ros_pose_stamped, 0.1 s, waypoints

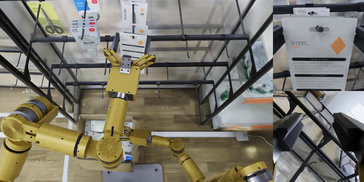R 328 99 599, 28 93 -24, -61 36 70, 44. L 503 -55 1246, 96 -20 -18, -20 -98 0, 87. Camera 68 -50 1909, 35 -1 -94, -5 -100 -1
right_pose: {position: {x: 0.3276, y: 0.0990, z: 0.5987}, orientation: {x: -0.183, y: 0.765, z: 0.533, w: 0.312}}
right_gripper: {position: 0.0436}
left_pose: {position: {x: 0.5025, y: -0.0546, z: 1.2465}, orientation: {x: 0.762, y: -0.079, z: 0.639, w: 0.065}}
left_gripper: {position: 0.0874}

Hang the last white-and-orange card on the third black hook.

right_pose: {position: {x: 0.3279, y: 0.0987, z: 0.5987}, orientation: {x: -0.182, y: 0.763, z: 0.536, w: 0.311}}
right_gripper: {position: 0.0448}
left_pose: {position: {x: 0.5060, y: -0.0542, z: 1.2445}, orientation: {x: 0.764, y: -0.081, z: 0.636, w: 0.065}}
left_gripper: {position: 0.0742}
